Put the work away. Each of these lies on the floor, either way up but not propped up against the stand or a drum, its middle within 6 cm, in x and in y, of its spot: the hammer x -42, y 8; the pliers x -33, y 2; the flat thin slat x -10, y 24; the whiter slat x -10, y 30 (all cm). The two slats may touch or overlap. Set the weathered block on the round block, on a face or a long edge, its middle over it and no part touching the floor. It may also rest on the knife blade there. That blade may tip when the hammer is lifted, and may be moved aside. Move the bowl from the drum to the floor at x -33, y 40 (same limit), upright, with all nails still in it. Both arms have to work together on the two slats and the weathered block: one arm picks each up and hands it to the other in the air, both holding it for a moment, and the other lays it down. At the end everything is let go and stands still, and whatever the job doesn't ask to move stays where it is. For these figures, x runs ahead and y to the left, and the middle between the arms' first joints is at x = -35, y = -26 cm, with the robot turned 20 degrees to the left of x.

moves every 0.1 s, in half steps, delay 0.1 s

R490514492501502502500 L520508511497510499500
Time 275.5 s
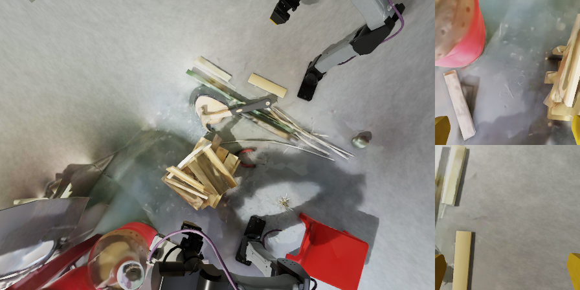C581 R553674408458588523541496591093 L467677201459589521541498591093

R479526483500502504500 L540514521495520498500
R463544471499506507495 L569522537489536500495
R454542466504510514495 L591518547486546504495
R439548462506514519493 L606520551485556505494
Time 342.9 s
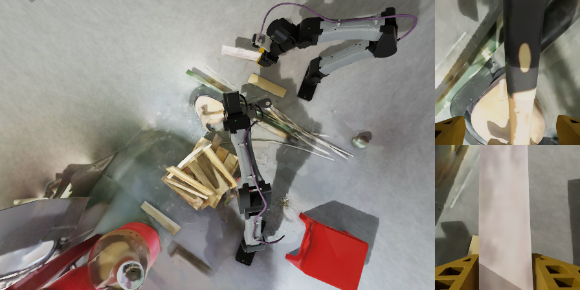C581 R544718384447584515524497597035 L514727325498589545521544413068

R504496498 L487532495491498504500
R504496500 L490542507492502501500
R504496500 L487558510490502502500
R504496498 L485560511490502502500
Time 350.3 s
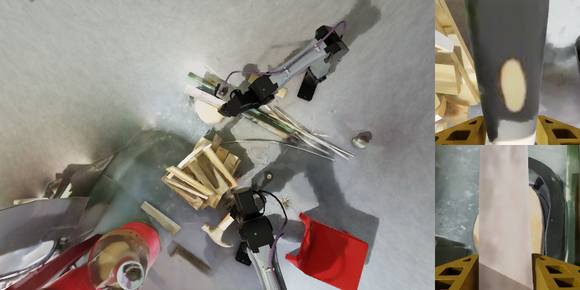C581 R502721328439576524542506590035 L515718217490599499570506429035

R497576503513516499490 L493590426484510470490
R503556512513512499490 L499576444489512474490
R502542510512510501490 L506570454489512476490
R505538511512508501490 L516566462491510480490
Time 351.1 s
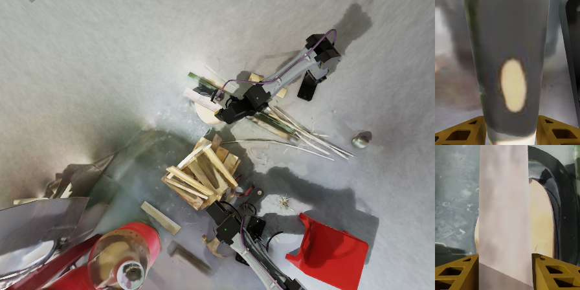C581 R500725327440575527546505589035 L514742203508598484569483430035

R512544512514506496490 L527532481498498490490
R510542513514506496490 L525520482498498490490
R512544512514506496490 L525508482498498490490
R512542512514506496490 L525500482498498490490
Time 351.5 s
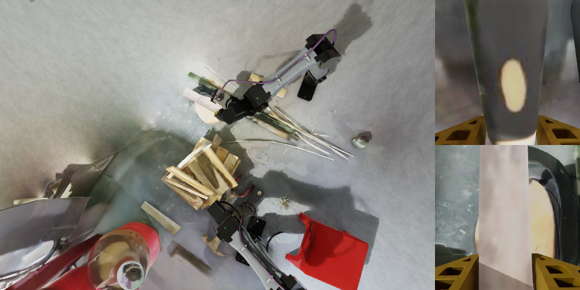C581 R500725327440575527546506589035 L514747203509598485569483430035

R512544512514506496490 L529500481496500491490
R511544510514506496490 L530498478495500489490
R511542510514506496490 L530498478495500489490
R510542513514506496490 L531498477495500489490
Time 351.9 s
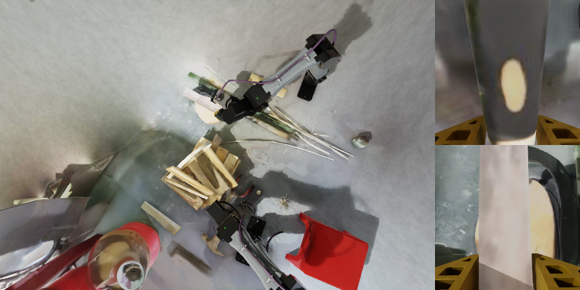C581 R500725327440575527546506589035 L513747203508599485569484430035

R510544513514506496490 L531498477495500489490
R511542510514506496490 L531498477495500489490
R511544510514506496490 L531498477495500489490
R512544512514506496490 L531498477495500489490
R510544513514506496490 L528496479495500489490
R512542512514506496490 L524494480495500489490
R512544512514506496490 L520496482493500490490
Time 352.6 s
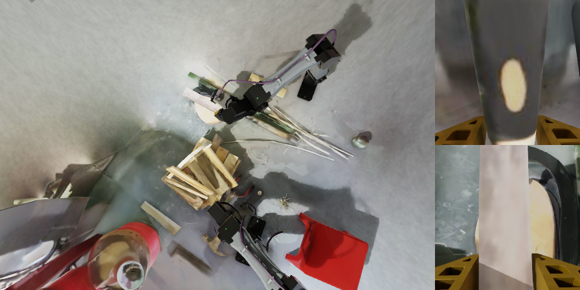C581 R500725327440575527546506589035 L515747203509599486569484430035

R512544512514506496490 L519496483494498492490
R512542512514506496490 L519496483494498492490
R512544512514506496490 L519496483494498492490
R510542513514506496490 L519496483494498492490
R511542510514506496490 L519496483494498492490
R511542510514506496490 L518498486494498492490
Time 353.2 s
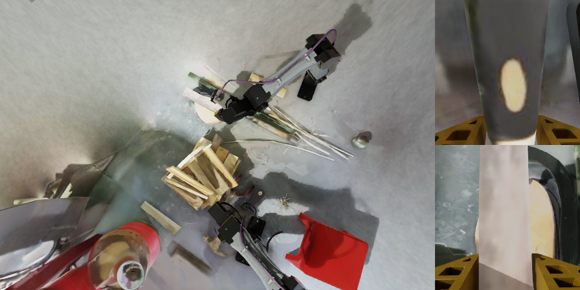C581 R500725327440575527546506589035 L515747202510598485569483430035

R512542512514506496490 L512498488495500494490
R510542513514506496490 L507500492
R510542513514506496490 L506500495
R511542510514506496490 L506500495
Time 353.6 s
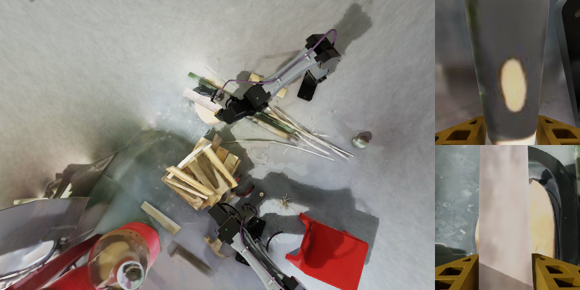C581 R500725327440575527546506589035 L516747201511598484569481430035

R512544512514506496490 L506500495
R506538508511504495490 L506500495498500496522
R501534506508504494490 L506500495497500497522
R502556505511504491490 L502476499497500497520
R506578504514504487490 L490454507
R511590504515504485490 L470430511506494508500
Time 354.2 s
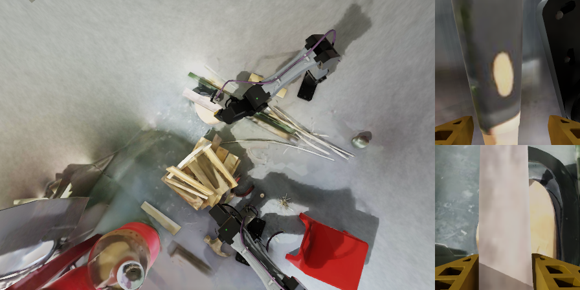C581 R500726327440575527546505589035 L518745199515597481568476431055

R511590506515504485490 L456418509512490512500
R510576508514504487490 L433412488515480519500
R508566507513504490490 L417410476517476523500
R507562506514504492490 L400406468520474530493
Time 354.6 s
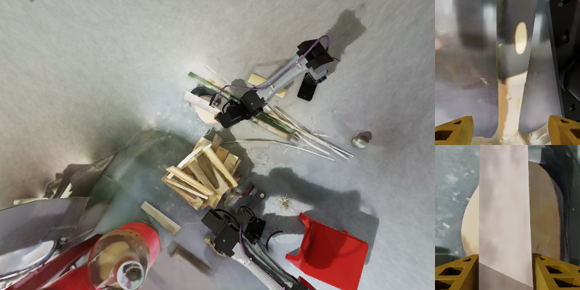C581 R500734327445578530546499589035 L511732199510599490577486438055

R507562506514504492490 L389402467520476535493
R507552506512504492490 L384400467520476539493
R508544507511504495490 L379400469518476540500
R507534506510504498490 L375402471516474541495
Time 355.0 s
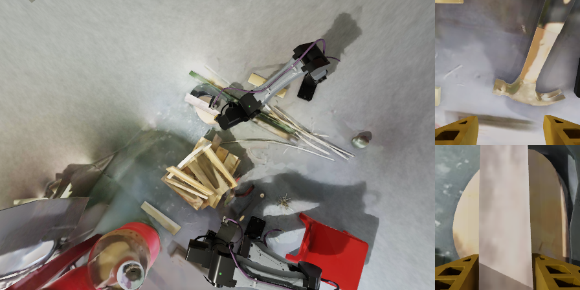C581 R500738327447579531546496589035 L496716192494600501589505456047

R507532506510504498490 L371402470514472542500
R508534507510504498490 L366400470512470547495
R508532507510504498490 L361396468511468550500
R507532506510504498490 L353394465509464553494
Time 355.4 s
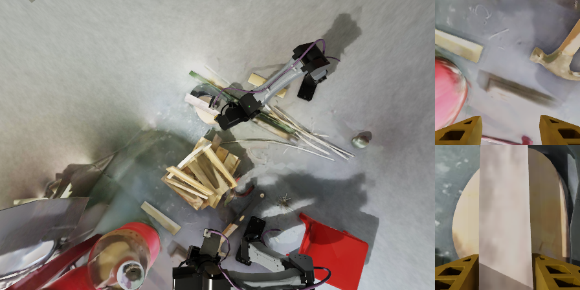C581 R500738327447579531546496589035 L481701186478597505593522472041

R508532507510504498490 L344390460508460556500
R508532507510504498490 L341388458507458558495
R508532507510504498490 L339384454503456560500
R508532507510504498490 L343402454500458559500
